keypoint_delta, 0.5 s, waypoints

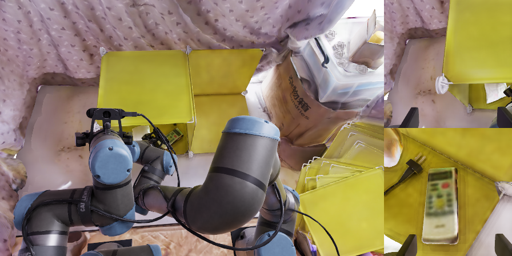R -84 1021 373, 31 86 39, 66 10 -74, 87. L -234 658 279, -34 77 54, 94 30 17, 88. Camera 1113, 5 91 42, 100 -5 0

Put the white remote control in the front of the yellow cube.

R512438433458495504463523502 L500500500500500500500500500
